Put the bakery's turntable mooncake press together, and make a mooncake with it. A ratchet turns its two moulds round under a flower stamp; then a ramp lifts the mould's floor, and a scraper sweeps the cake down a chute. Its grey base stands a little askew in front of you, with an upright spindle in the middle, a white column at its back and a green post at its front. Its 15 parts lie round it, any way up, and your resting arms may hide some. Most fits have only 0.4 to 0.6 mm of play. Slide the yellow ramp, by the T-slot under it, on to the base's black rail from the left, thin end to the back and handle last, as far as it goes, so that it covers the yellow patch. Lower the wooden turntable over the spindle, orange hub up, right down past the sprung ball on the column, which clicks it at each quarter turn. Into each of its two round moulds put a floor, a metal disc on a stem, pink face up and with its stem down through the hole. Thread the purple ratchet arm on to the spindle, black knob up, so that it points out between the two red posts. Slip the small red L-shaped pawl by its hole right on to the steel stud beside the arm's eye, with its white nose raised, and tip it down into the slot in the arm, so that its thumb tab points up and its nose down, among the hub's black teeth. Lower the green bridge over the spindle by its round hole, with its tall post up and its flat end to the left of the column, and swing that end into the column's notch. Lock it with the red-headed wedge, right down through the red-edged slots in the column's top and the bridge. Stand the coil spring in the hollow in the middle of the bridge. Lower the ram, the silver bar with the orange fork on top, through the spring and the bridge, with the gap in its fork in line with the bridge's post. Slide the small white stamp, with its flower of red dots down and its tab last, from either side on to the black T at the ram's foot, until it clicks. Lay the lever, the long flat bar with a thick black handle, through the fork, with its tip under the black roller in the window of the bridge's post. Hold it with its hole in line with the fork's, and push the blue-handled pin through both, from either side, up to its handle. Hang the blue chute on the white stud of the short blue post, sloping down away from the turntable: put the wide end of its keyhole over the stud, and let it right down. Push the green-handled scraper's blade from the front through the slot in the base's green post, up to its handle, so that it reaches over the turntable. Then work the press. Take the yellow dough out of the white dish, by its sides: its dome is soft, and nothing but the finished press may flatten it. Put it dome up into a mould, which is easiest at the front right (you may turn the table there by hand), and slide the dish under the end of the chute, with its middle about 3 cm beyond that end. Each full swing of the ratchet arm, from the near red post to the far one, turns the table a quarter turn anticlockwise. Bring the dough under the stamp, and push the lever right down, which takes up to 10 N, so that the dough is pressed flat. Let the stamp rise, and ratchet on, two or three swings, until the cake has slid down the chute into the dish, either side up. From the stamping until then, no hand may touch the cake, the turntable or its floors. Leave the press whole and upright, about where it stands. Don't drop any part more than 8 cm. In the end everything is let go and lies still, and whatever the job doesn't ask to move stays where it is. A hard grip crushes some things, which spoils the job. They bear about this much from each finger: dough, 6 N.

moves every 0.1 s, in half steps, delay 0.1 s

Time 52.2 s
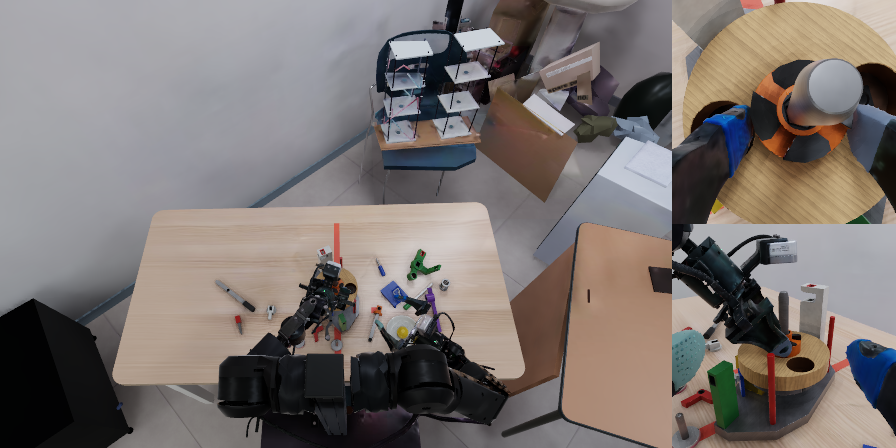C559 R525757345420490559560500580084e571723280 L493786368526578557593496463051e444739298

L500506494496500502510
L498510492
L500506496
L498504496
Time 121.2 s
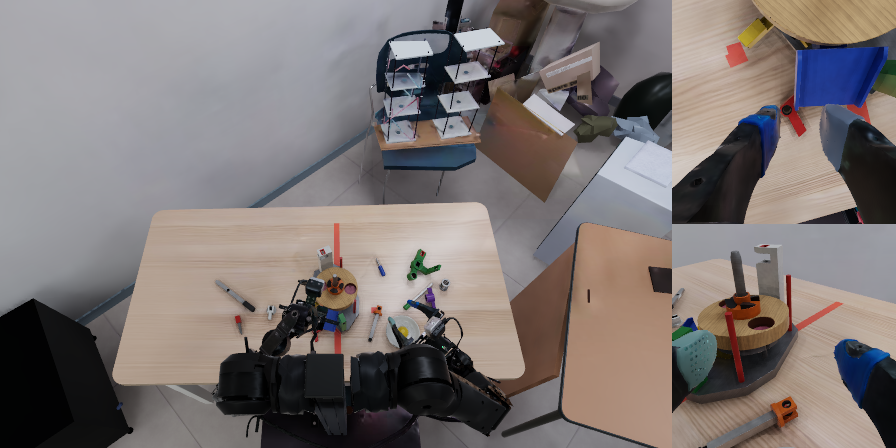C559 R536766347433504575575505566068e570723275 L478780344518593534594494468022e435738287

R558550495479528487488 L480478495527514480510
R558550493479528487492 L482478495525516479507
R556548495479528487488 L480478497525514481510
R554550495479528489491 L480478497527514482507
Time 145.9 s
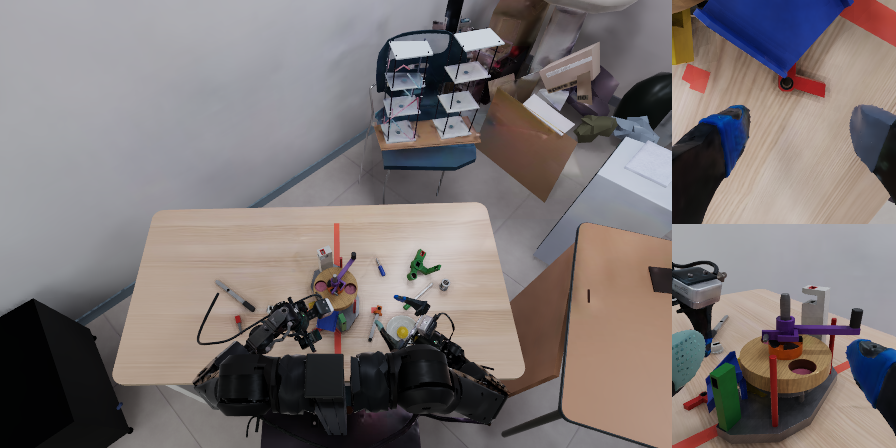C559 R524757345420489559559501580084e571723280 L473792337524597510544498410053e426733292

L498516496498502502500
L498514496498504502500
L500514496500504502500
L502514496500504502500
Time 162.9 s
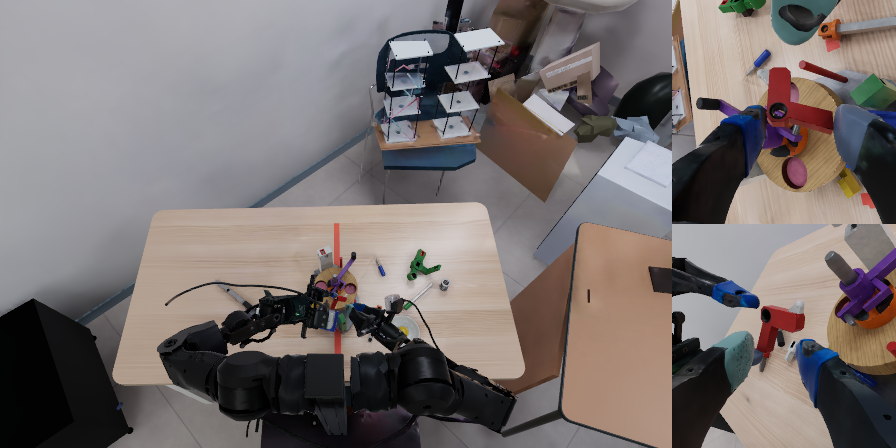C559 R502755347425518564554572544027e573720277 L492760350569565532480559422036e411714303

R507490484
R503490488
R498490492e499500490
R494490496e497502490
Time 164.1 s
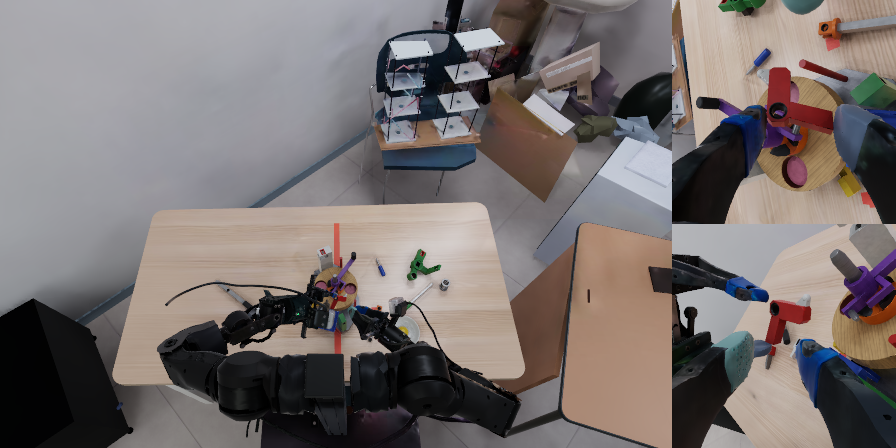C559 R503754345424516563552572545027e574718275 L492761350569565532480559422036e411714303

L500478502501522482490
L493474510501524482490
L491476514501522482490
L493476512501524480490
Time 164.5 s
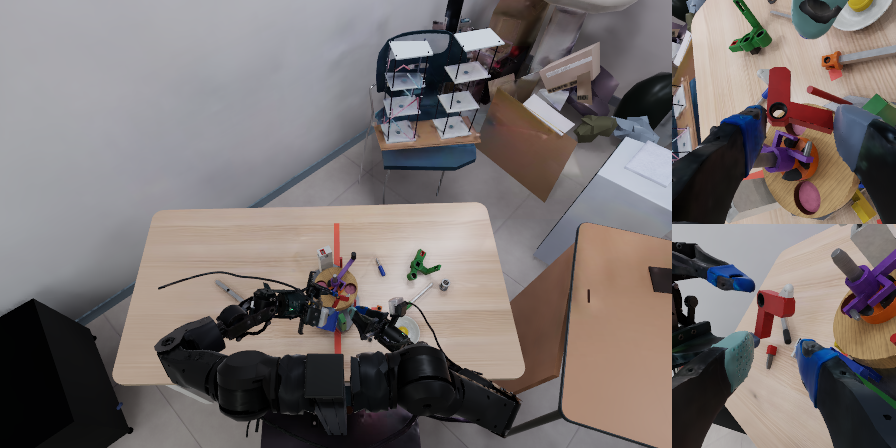C559 R503754344424516563552573545027e574718275 L494756349581555520476562425036e410713304

L493476512501524482490
L495476510499524482490
L500476506499524480490
R502476502508504504500 L498482506499522482490
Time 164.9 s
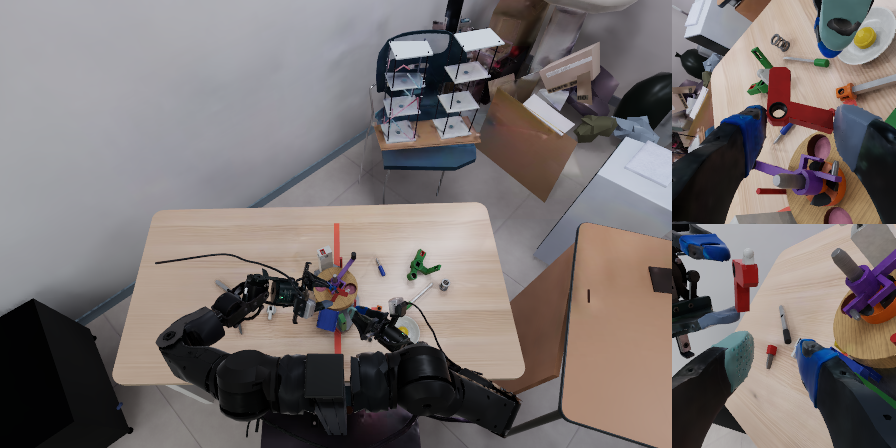C559 R503754344424516563552573545027e574718275 L494750351591542505473566430036e411712307

R502456504514504509500 L498484506499518484490
R502454502514504509500 L500486506499514488490
R504474500508502504500 L500494502500508494490
R504480500506502502500 L500494500500508494490
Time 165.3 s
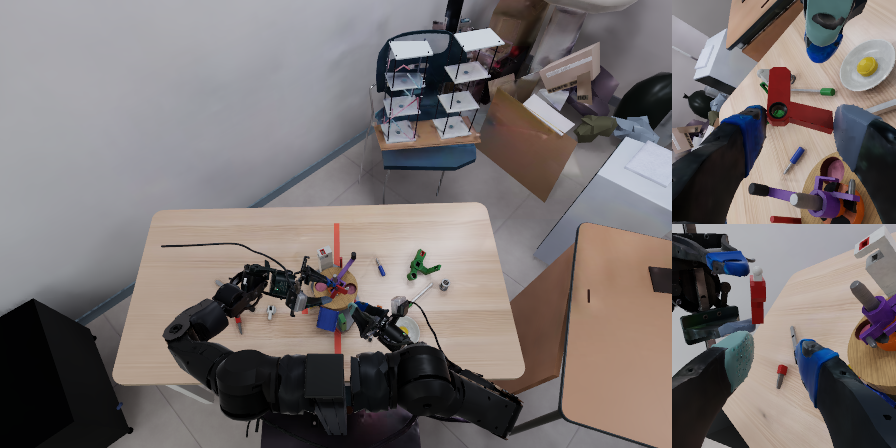C559 R503747345425506566549572549027e574717274 L494746351594533493472569433036e413712311

R504478502508502502500 L500494498500510494490
R502476502508502504500 L500494502500508494490
R502482500506502502500e497500490 L500494502500506494490
R502484500506502502500 L500496500500506496490
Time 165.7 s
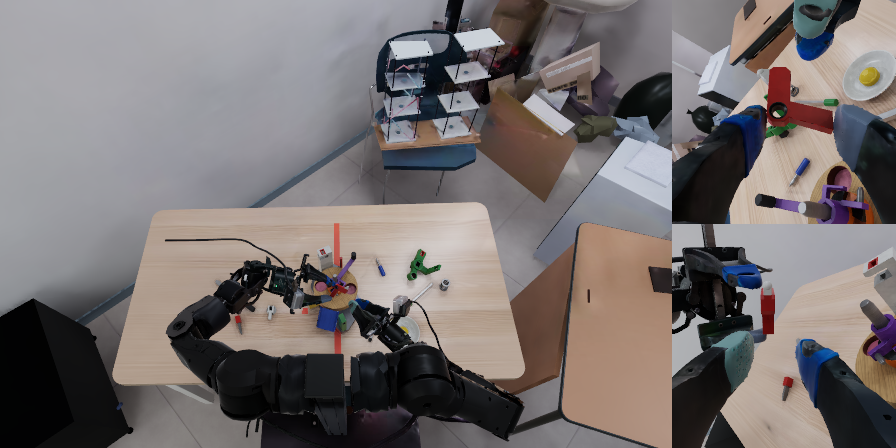C559 R504742345426501567548570552027e575717273 L494745351595528488471570435036e415712312

R502486500 L500496500500506496490
R500486500504502504500 L500496500500506496490e510510503
R502484502506502504500 L500496500500506496490e510512503
R500490500 L502496500
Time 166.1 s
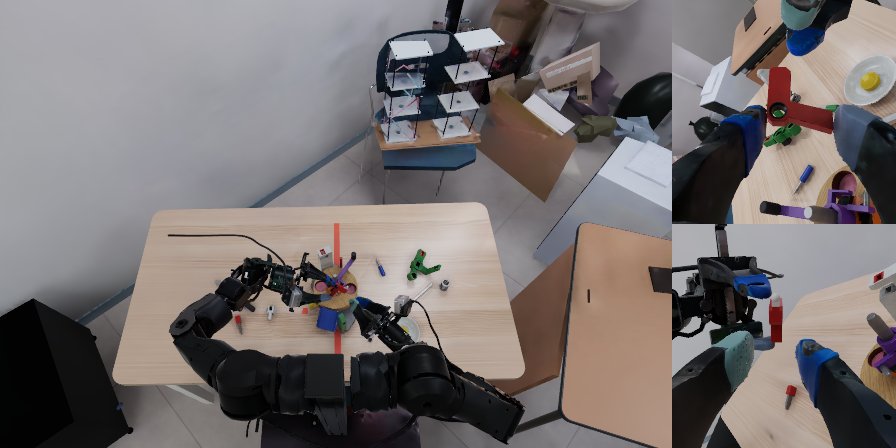C559 R504739345427497568547570554027e574717272 L495744352595526484470572437036e416713313

R500496500
hold
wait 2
R491504512
R483506519
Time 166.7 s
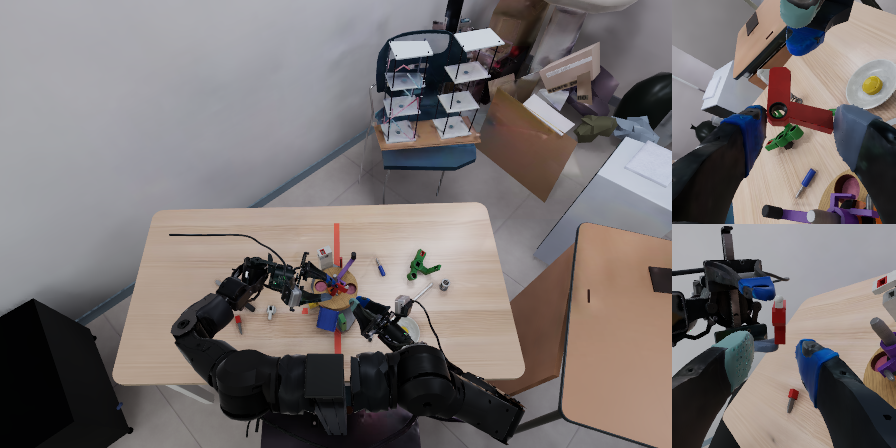C559 R504738345427496568547570554027e574717272 L495743352595525484470572437036e417714314

R483504519
R485498519
R487498517
R487496515
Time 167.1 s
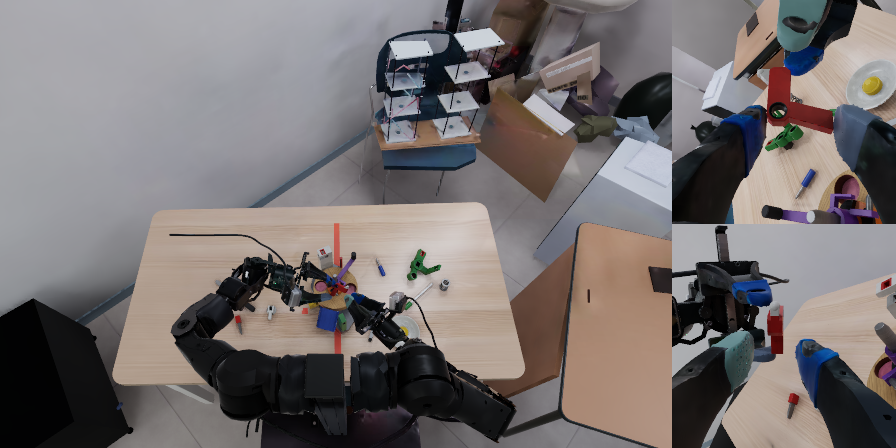C559 R501739348427496568547570554027e571721273 L495743352595525484470572437036e417714314

R489498513
R489498513
R489500513
R491500512
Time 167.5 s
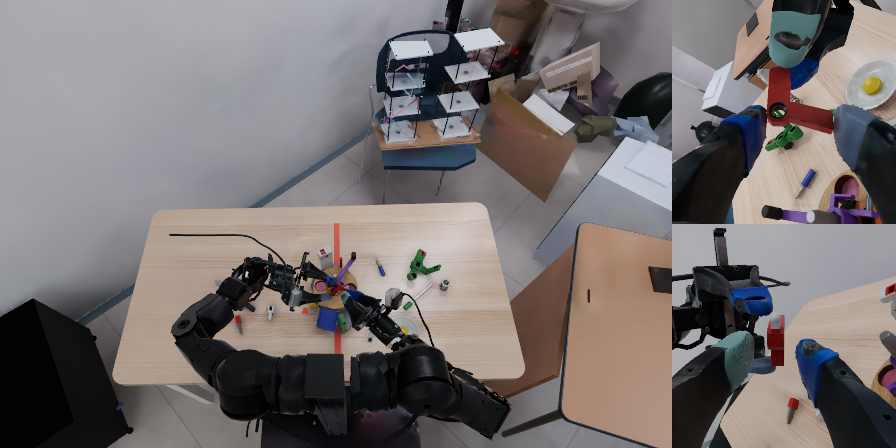C559 R498739350427496568547569555027e570723274 L495743352595525484470572437036e417714314

R495498510
R496498508
R498500504498500500473
R498500502498500500473
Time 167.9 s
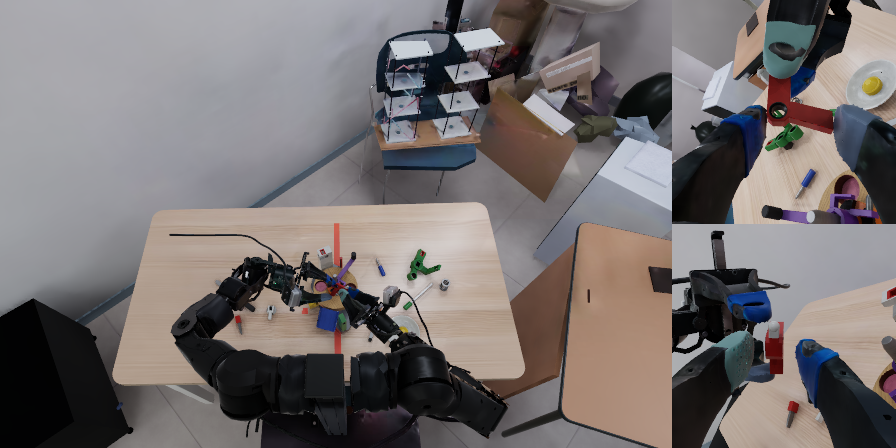C559 R497738352427495568547569555020e569724275 L495743352595525484470572437036e417714314

R500500502500500500487
R500502502500500500493
R500500502500498500492
R498500502500498500492
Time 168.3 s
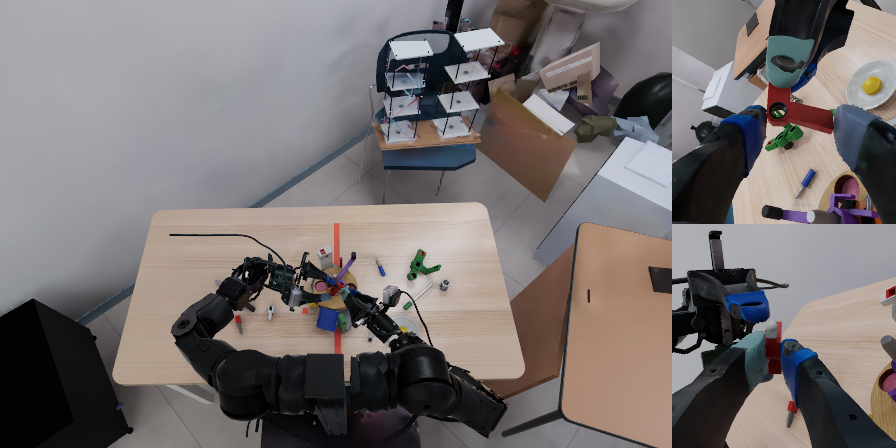C559 R497739352427496568547570554009e569724275 L495743352595525484471572437036e417714314

hold
hold
hold
hold
L500500500498500500514
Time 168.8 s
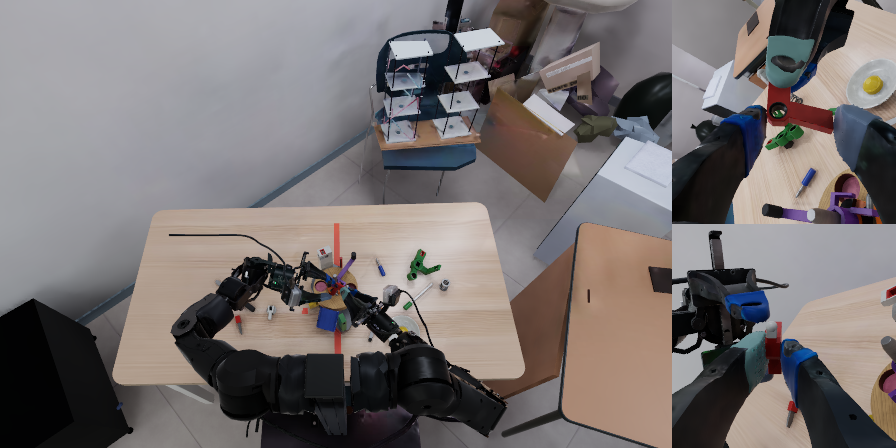C559 R497739352427496568547570555009e569724275 L495743352596525484471572437036e417714314

L500500500500500500512
L500500500500500500508
hold
hold
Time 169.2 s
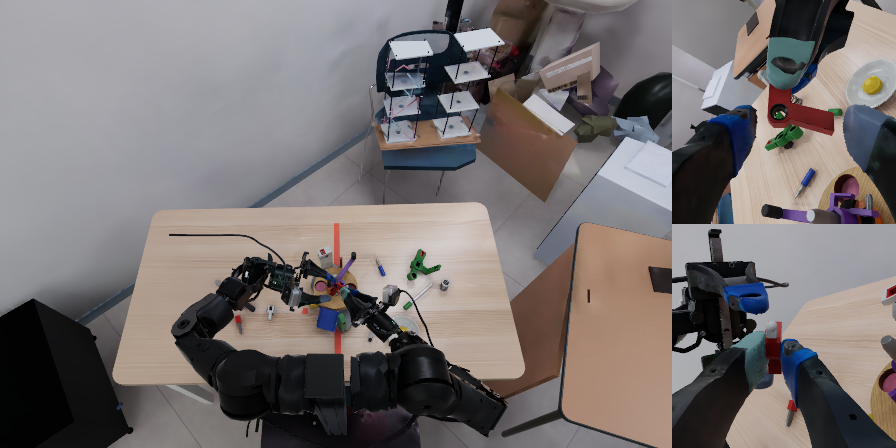C559 R497739352426496568547570555009e569724275 L495743352596525484471571436046e416713313

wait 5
R500510500486504503492 L474494504
R500518500473508508492 L447488509
R498522498469510510492 L447502511508484498500
R496524496467510512492 L466516504516472495500
R494524496467510512492 L487522487515472491495
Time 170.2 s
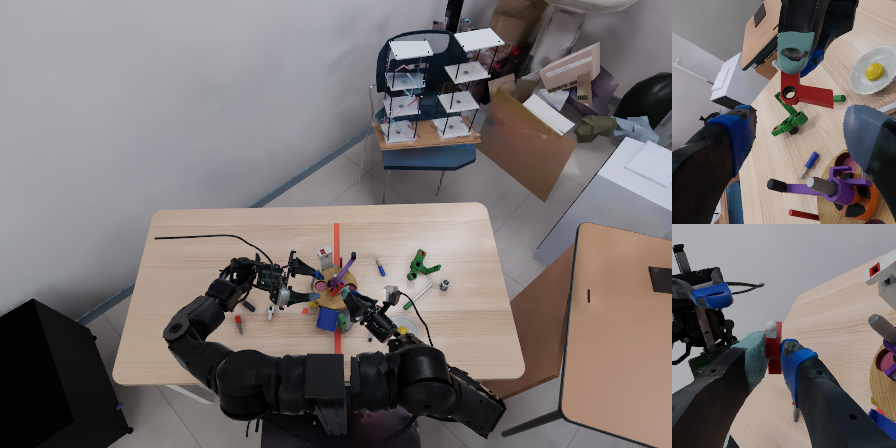C559 R498743353430504572545580539009e568725274 L487743353597524491476574438046e413712310

R494522496467508512492e476512473 L497522484515472489495
R494522496467508512492e470516468 L501522484515472489495
R500522498465512512492 L501524486515470491500
R498524496465510512492 L503522486517470491500
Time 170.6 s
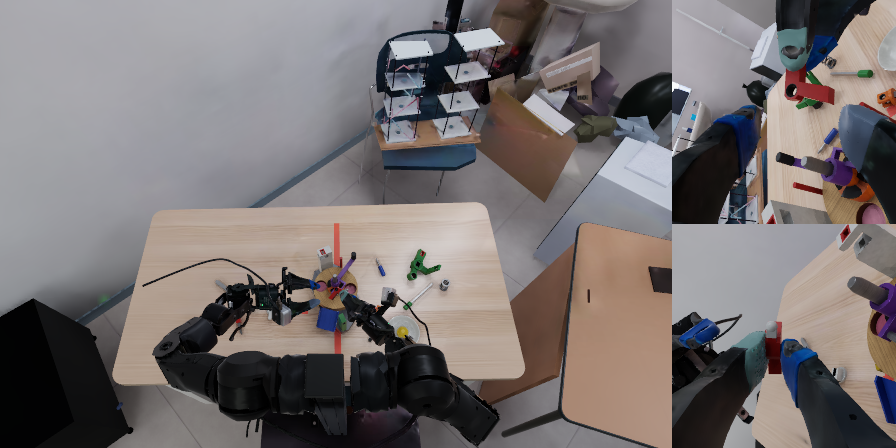C559 R497749353434517573541590516009e564727270 L485748352598517514494582444041e409713300

R498522498469510510492e465516474 L501522484517472489500
R498522498469510510492e450520465 L501522486515472489494
R498522498467514514492 L501524488515470491494
R498512498479510509492 L503522486515470491490
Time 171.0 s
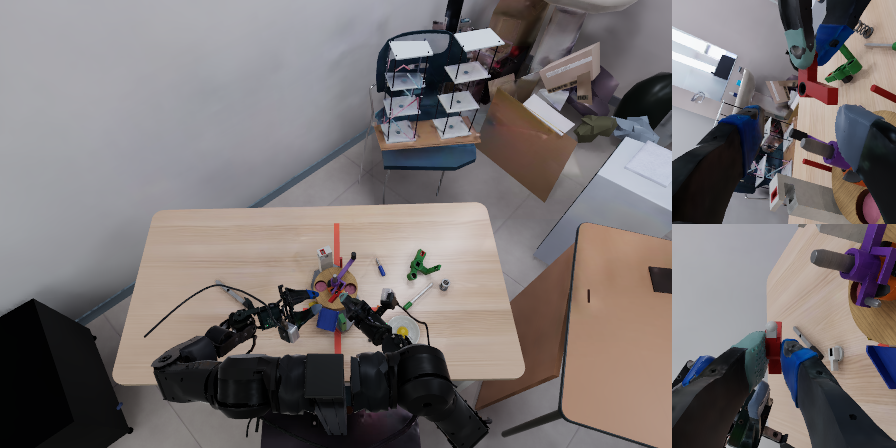C559 R497754352437530572536593493009e558729267 L484752350593507537511589455036e409716294

R498500498494504506492 L503524484515472491492
Re465506478 L503516488508484494500e516526471
Re457508476 L501516490506486494500e518528467
L496514498510480493500
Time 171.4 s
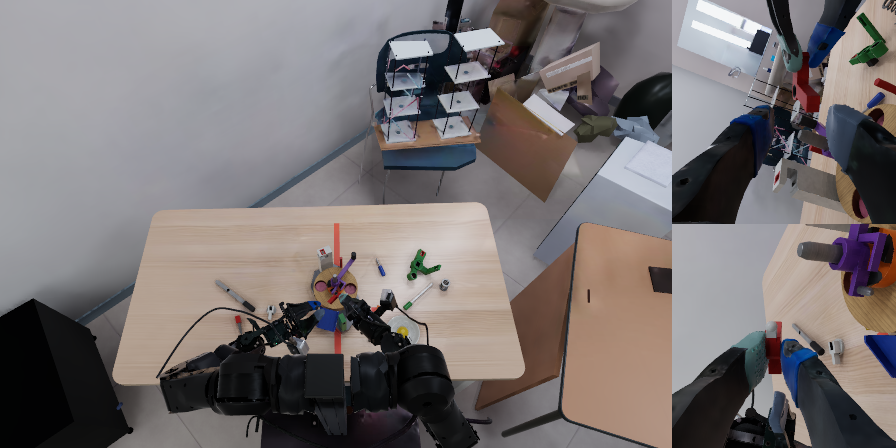C559 R497755352438532571533593487009e553731264 L485755348586498551522591466028e411721288

L500518492508480494500
L498512496504488498500
Re457506481 L498508498504490496500e522520469
Re449506479 L498510498508486496500e530528462
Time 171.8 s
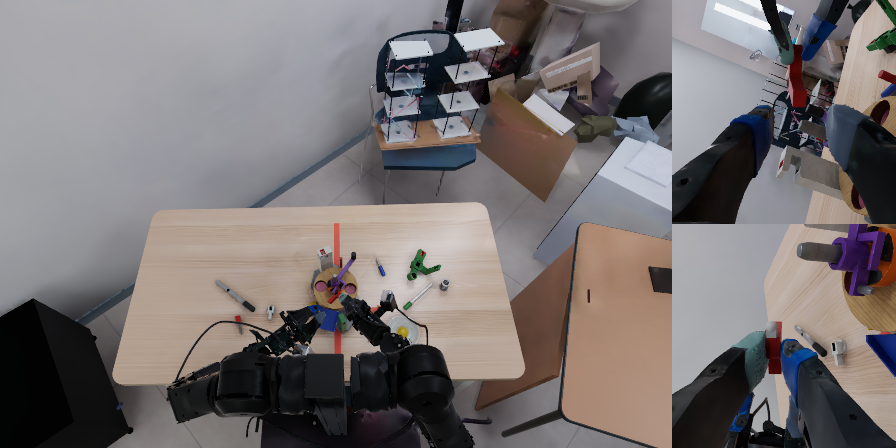C559 R497755352438532571533594487009e550731262 L485757347580492559529592474028e415725284

L498514496508482494500
L496514496508484496500
Re472504492 L496510498504490498500
Re473504490 L496504500
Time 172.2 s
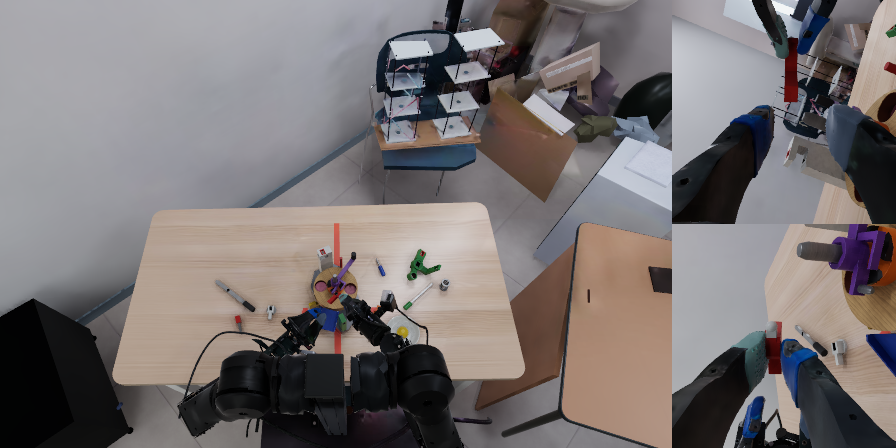C559 R497755352438532572532594486009e545732260 L484759346574486566533593482028e420730278

hold
hold
hold
hold
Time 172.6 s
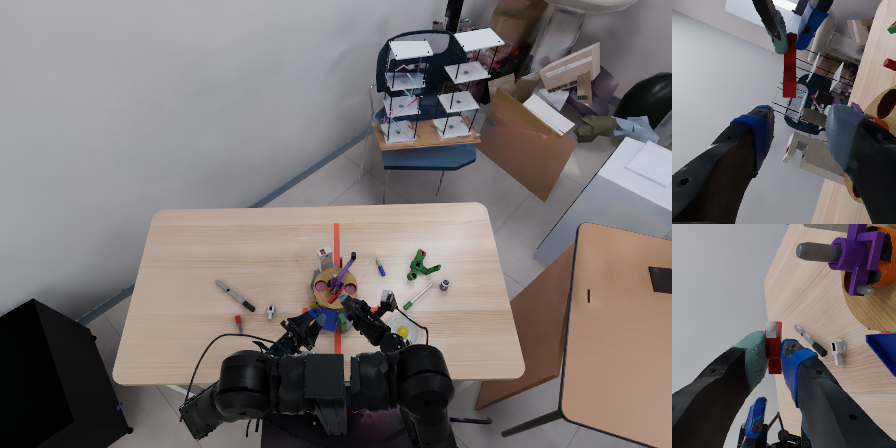C559 R497755352438532572532594486009e543732259 L484759346573486567534592482028e421730277

hold
hold
hold
hold
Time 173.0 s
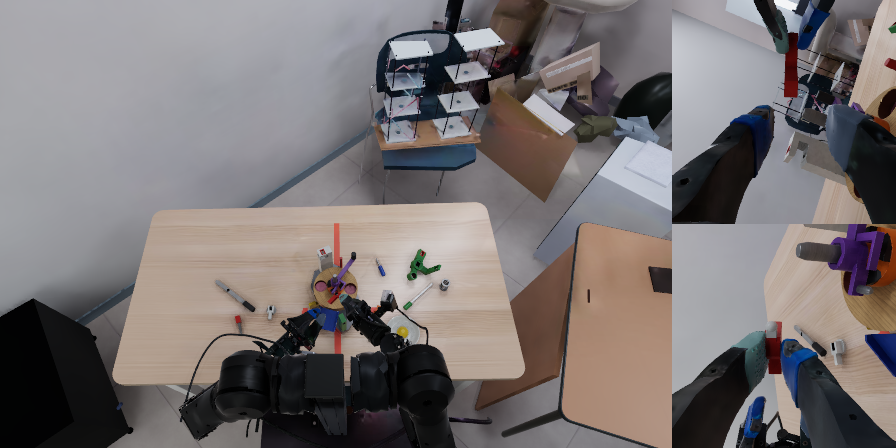C559 R497755352438532572532594486009e542732259 L484759346573486567534592483028e421730277

L511494511498500502500
L519490519498498504500
L521484521
L517486519e523514487
L515492515e527516484
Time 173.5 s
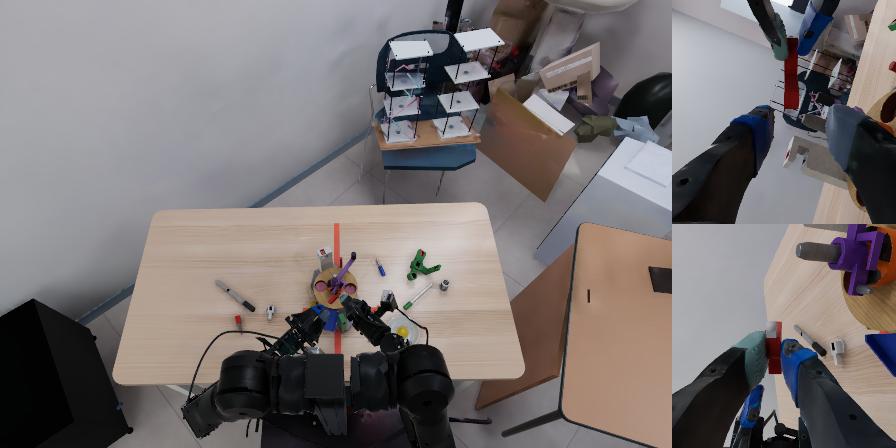C559 R497755352438532572532594486009e542732259 L487758349572488568532593482028e422731277

L511494513
L510498509
L510496509
L511496511e521510491
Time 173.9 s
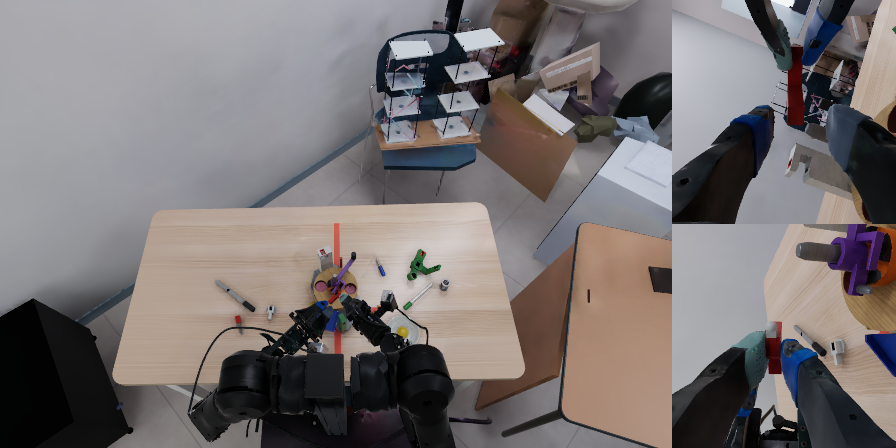C559 R497755352438532572532594486009e542732259 L489757351572488568532593482028e426733275

L510496509e523510489
L504498506
L504500504
L504500502500500502472
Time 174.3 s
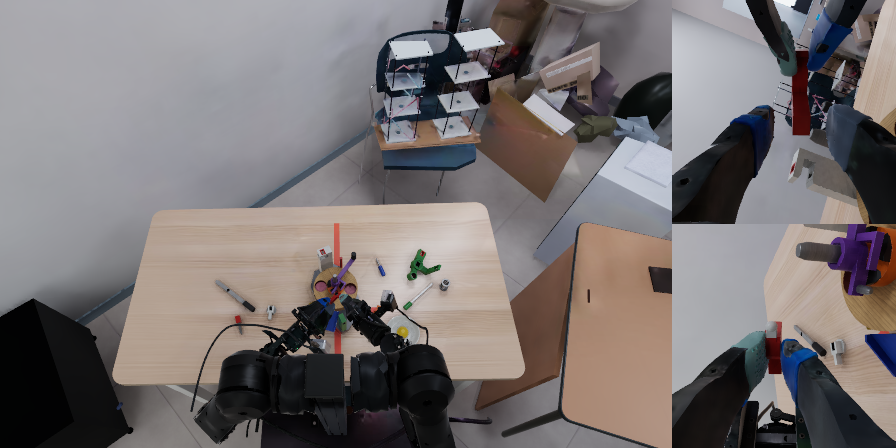C559 R497755352438532572532594486009e542732259 L490757352572488568533593483028e429735275

L502500500500500502472
L502500502498500500487
L502500502498502500493
L502500502498502500493
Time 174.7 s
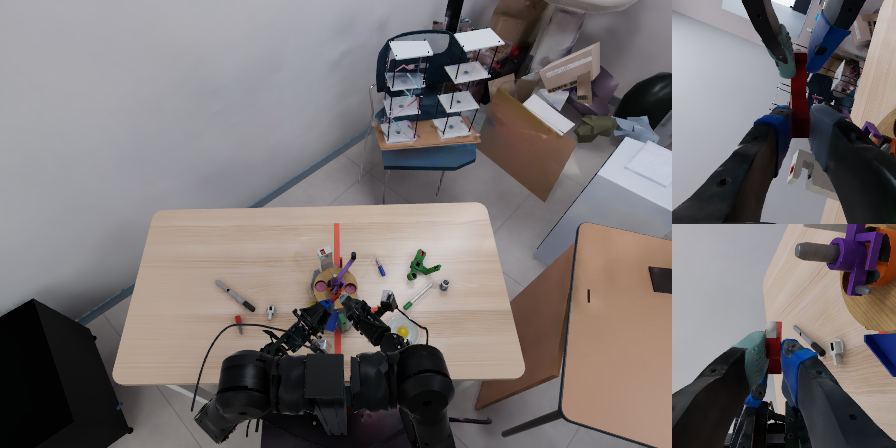C559 R497756352438532572532594486009e542732259 L491757352572488568532593483008e429735274

L500502500500500502493e506502494
Le506502494
hold
hold
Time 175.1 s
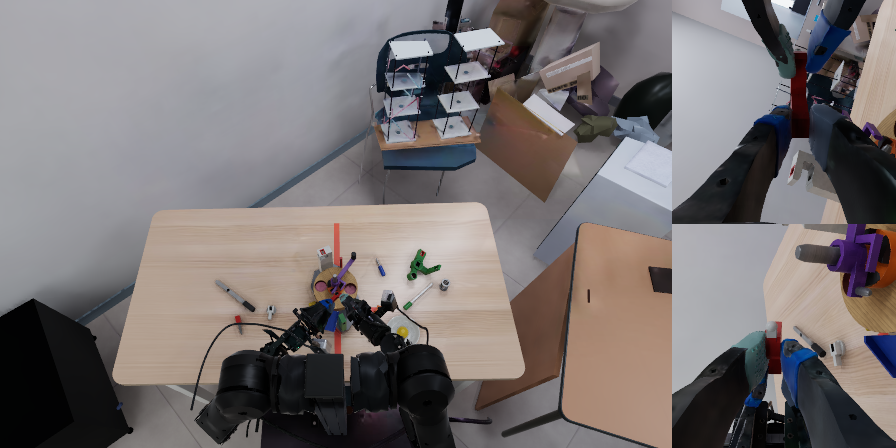C559 R497755352438532572532594486009e542732259 L491757352572488568531593483008e430735274

hold
R500502500500500500514
R500502500500500500513
R500500500500500500510
hold
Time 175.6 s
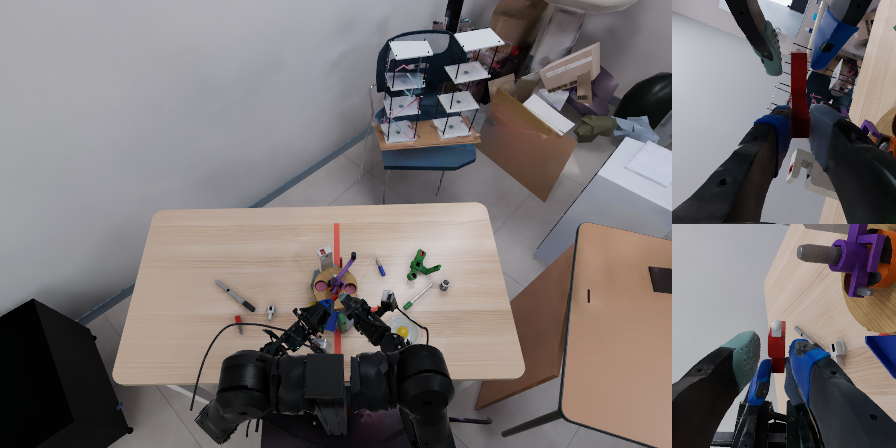C559 R497755352438532572532594486020e542732258 L491757353572489568531593482008e430735274

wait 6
R517492479 L502504502486498491493
R534482458502498498500 L504510506473494484493
R542490458513496489507 L506512506469494482493
R538502468523492483507e504472464 L506514504469494482492
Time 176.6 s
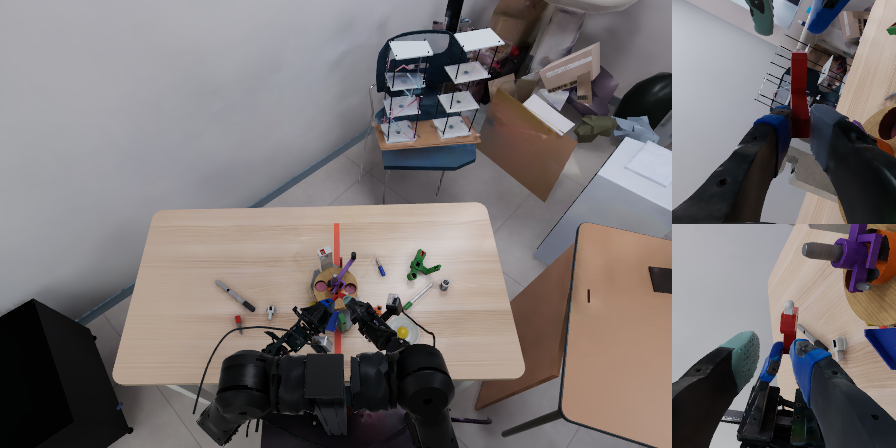C559 R501752348438529573532594490022e544729255 L491759353570492571538588472008e431735273

R533512484527492480509e493486480 L506512504469492482492
R528518494527494482506 L506512504467492482492
R524514499529494482509 L506512506469494482492
R526514500529494482507 L504512508469494482492
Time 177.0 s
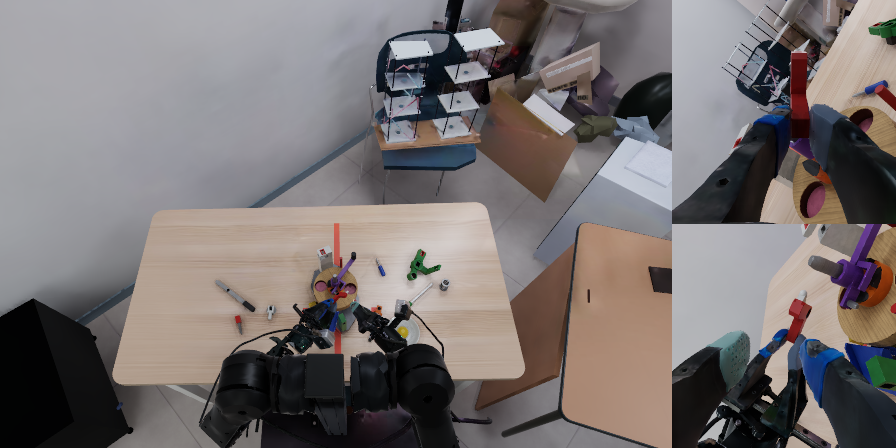C559 R506752345436521574544589513033e546726251 L492763354566501575550574455009e433736272

R526512501529492482510 L504512508469492482492
R526512501529492480507 L506510506469492482492
R526508505533494480509 L506510504469492482492
R526508505533494482507 L504510506471492482492
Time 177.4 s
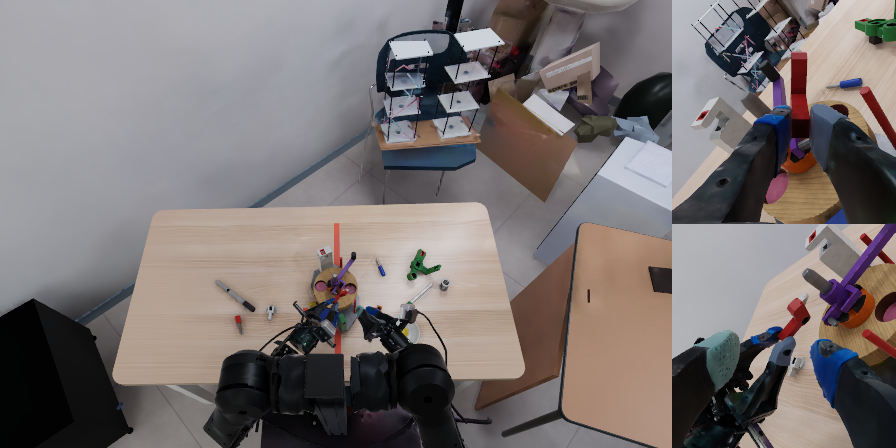C559 R510754345434513574554577534045e548726252 L493767354562511578561555443009e435736270

R526508505531492482509e537502526 L504512506469494482492
R528508508531492482507e558496533 L504512506469494482492
R522510501531488480509 L506510506471492482492
R522510501531490480507 L506510506469492482492
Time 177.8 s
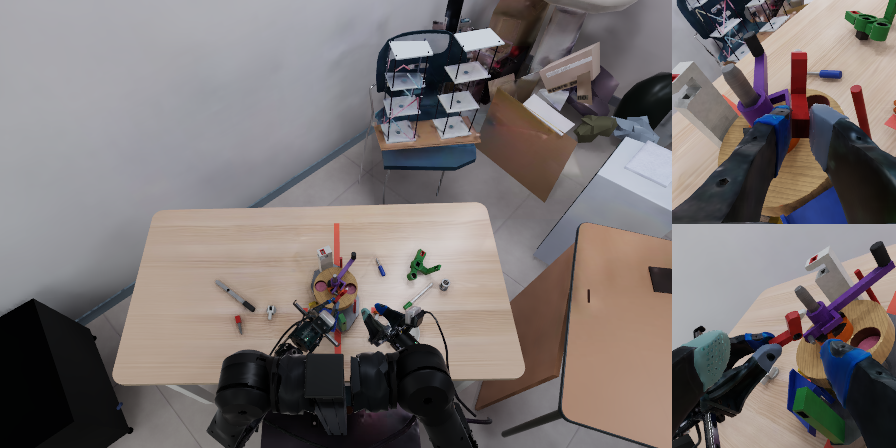C559 R515754345432504574560560552056e554727257 L494771355560521577570533437009e437737270

R522508503533490480509 L506510506469494482492
R524508503533490480507 L506510506471494482492
R524506505531490480509e532498542 L506512506471494482492e524506497
R524506505531490480507e532498544 L506512508469494482492
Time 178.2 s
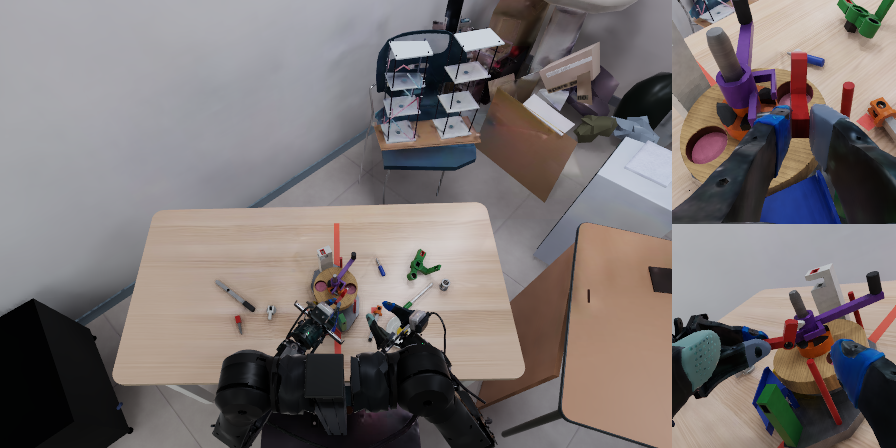C559 R519756345428496569563538568067e561726264 L495774354559531574576509436009e440738269

R522506505529490482515 L500514508481494489492
R518504507523494487512 L496514508
R514502509517496491507 L494514508
R512500507515496491500e522492531 L496514506
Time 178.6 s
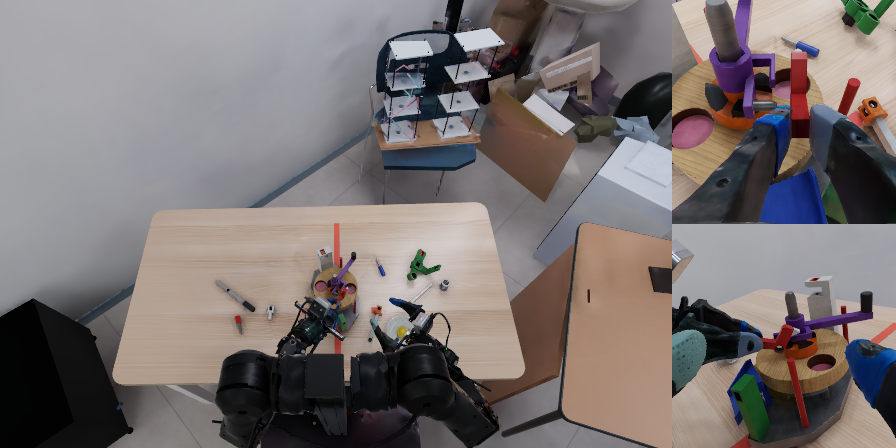C559 R522757344424492564562520576083e564726270 L496777355559536572578497438009e443739270

R514500507519496489500e524490535 L498506504
R516502505521494487500
R518502507523494485500
R512502507515496491500
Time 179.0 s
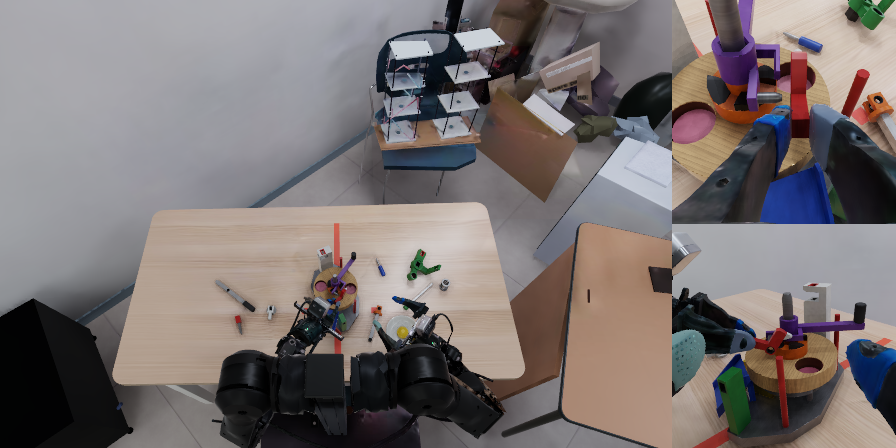C559 R524757344421489561560506579084e567726275 L495779356559536572578497438009e443739270

R506498506506500496500
R502498504
Re508494506
Re508494506
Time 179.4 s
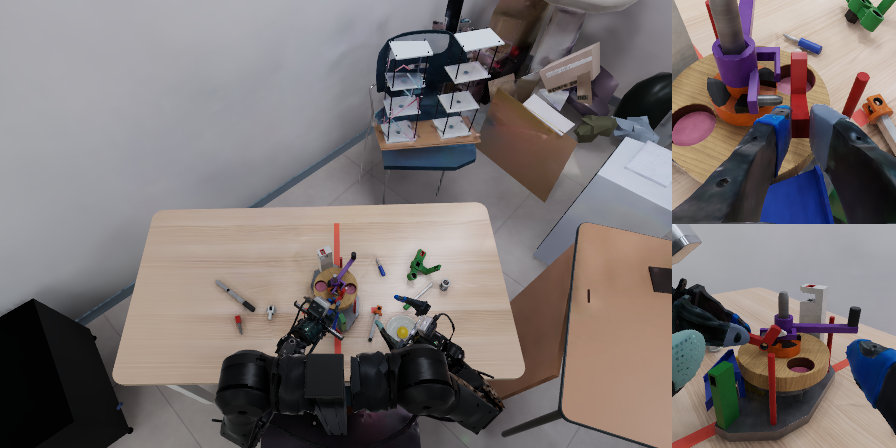C559 R524757345421489560560501580084e567726276 L495778356559535572578497438009e443739271

R502496502
R504496502
hold
hold
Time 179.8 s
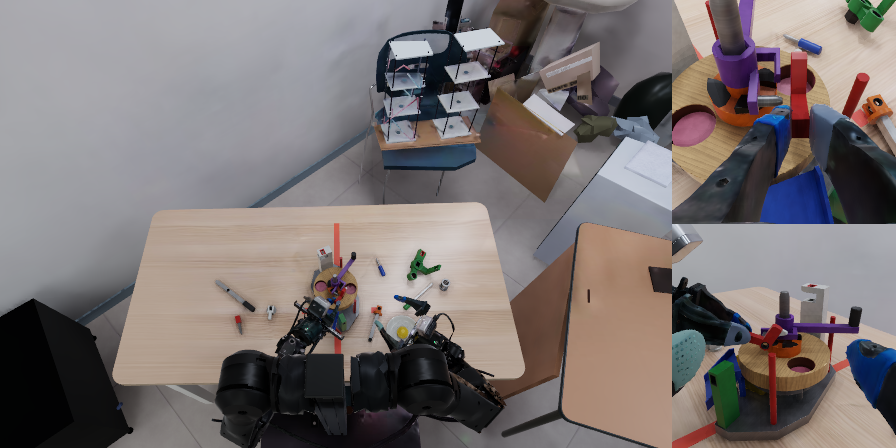C559 R525757345420489559560500580084e568725277 L495778356559535572578497438009e443739271

hold
hold
hold
L498498500496498504492
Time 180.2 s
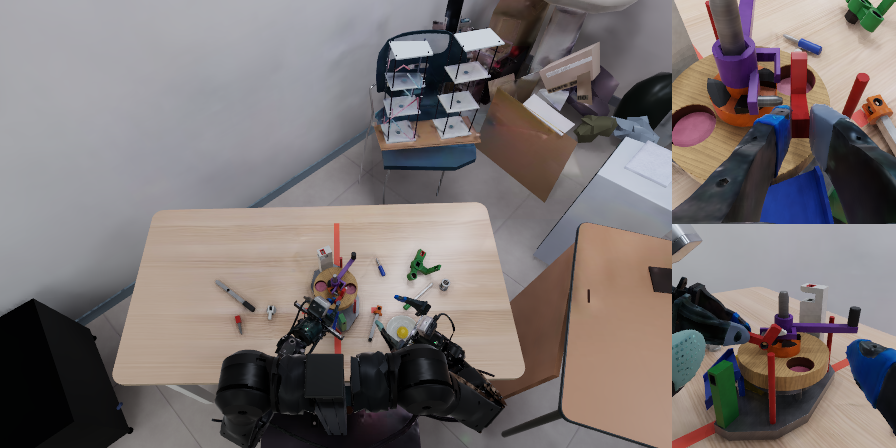C559 R525757345420489560560500580084e568725277 L495778356559535572578497438009e443739271

L496496500491494510492
L498494500496496506492
L502494500
hold
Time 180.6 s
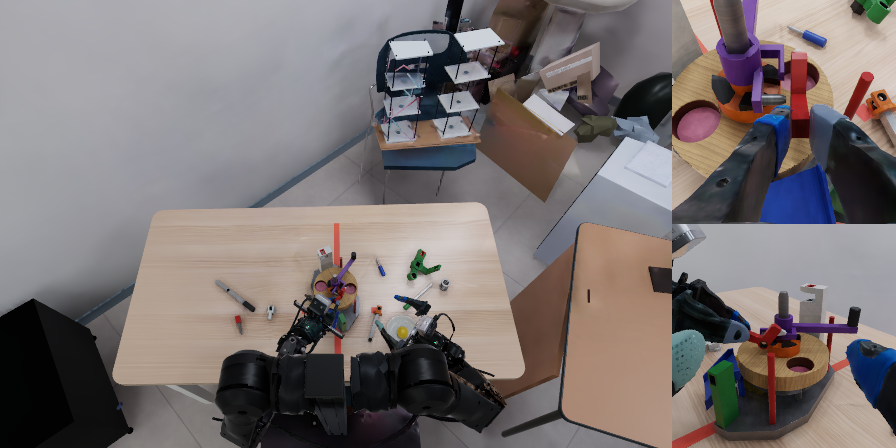C559 R525757345420489560560500580084e568725277 L495778356557540572579498439009e443739270

hold
L494498504500500502492
L490498505498500504492
L494498504
L492498506
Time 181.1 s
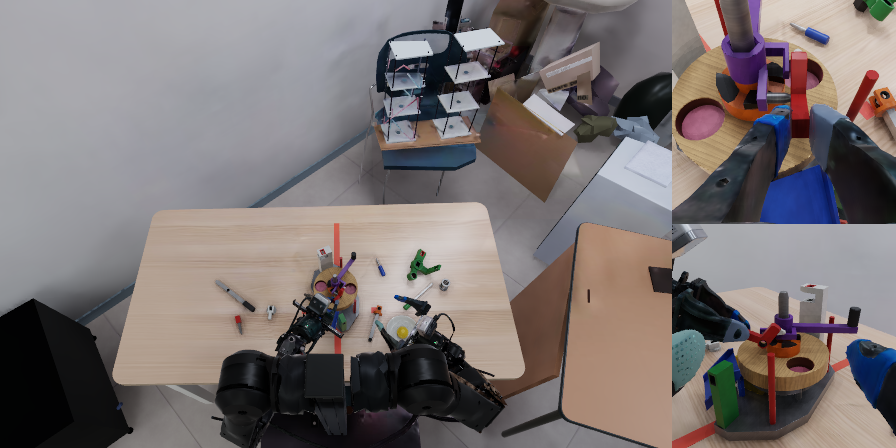C559 R525757345420489560560500580084e568725277 L494778356556542572579498439009e443739270

L488502507
L488502505
L490500507
L490500507
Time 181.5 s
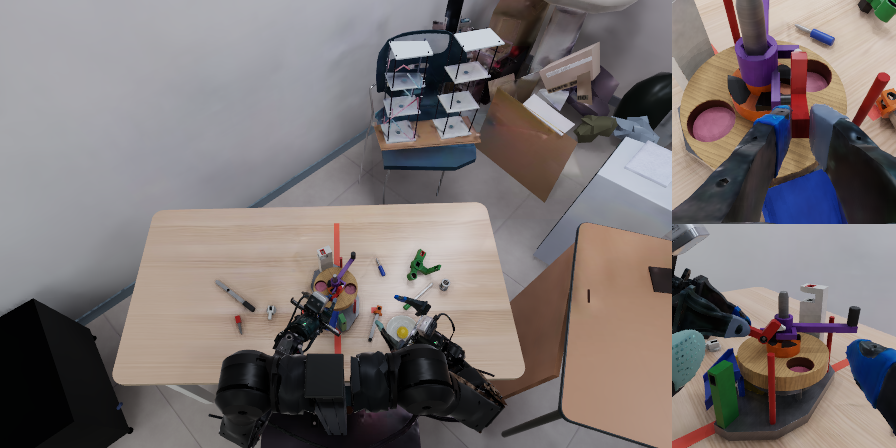C559 R525757345420489560560500580084e568725277 L492778357556541572579498439009e442739271

L490502505
L494502504
hold
hold
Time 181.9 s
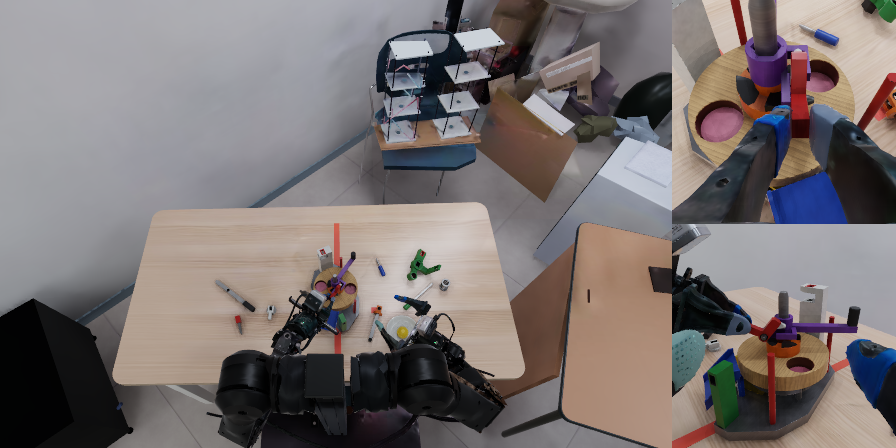C559 R525757345420489560560500580084e568725277 L491778358556541572579498439009e442739272

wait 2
L502496502492500506492
L504492502483498511492
L504492502487498509492
L506494500487500509492
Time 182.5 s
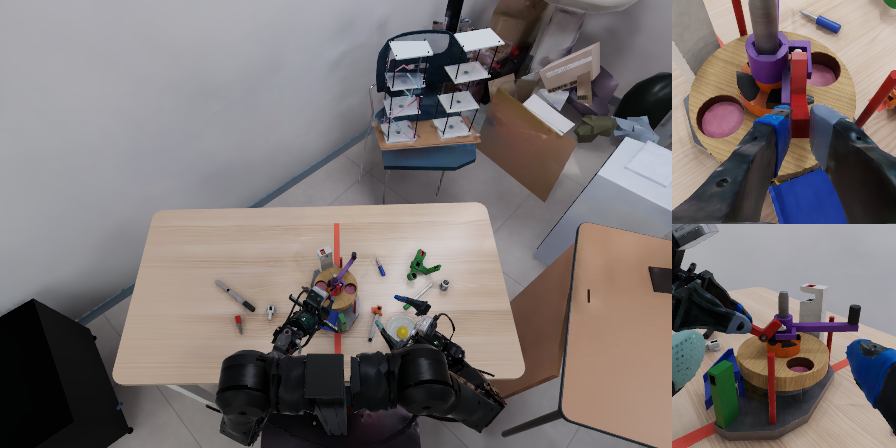C559 R525757345420489560560500580084e568725277 L491777358554549568579498439009e442739273

L506496500481500515492
L508492502479500517492
L508492502479500515492
L510492503479500515492
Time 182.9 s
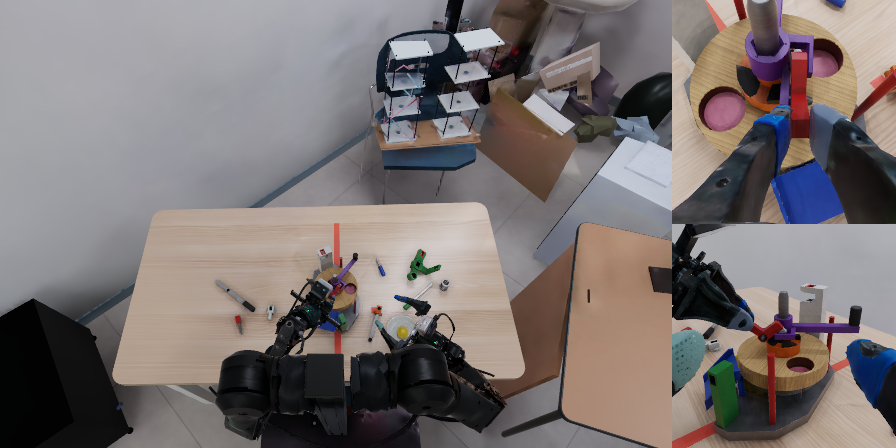C559 R525757345420489560560500580084e568725277 L490777358547564561580498440009e445740276

L510494503477500515492
L510494503477500515492e505504548
L510496503477500517492e503500554
L508498502479502517492
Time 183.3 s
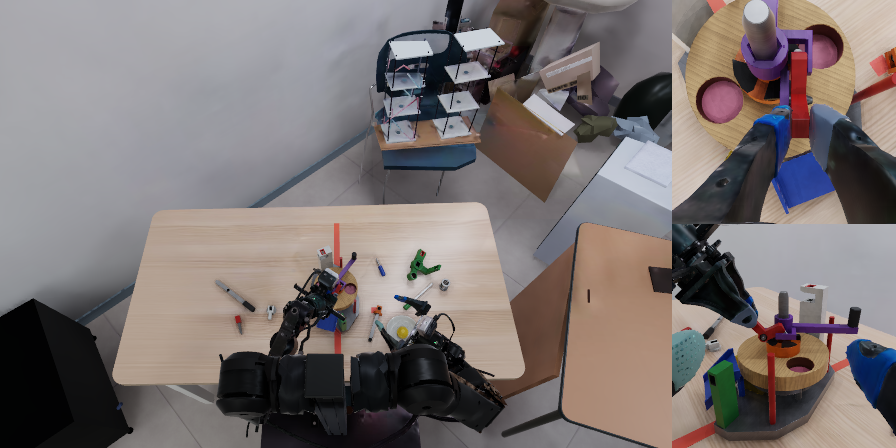C559 R525757345420489560560500580084e568725277 L491776358539578549581497441009e448741284

L508496502479502517492
L510496501487500509492
L508498500e495498516
L506500498e490498507
